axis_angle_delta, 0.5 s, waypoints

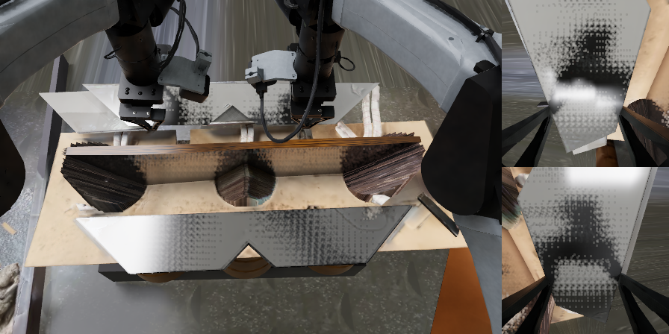R 464 -105 64, 12 -1 -99, 99 -2 12, 91. L 465 158 65, 13 5 -99, -99 3 -13, 92. Camera 58 6 547, 49 -2 -87, -3 -100 1

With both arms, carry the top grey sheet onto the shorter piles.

right position: 0.5 0.1 -1.1; rotation: 0.37 0.93 0.06 1.8; gripper: 7.0
left position: 0.6 -0.1 -1.2; rotation: -0.63 0.76 -0.16 2.7; gripper: 7.0
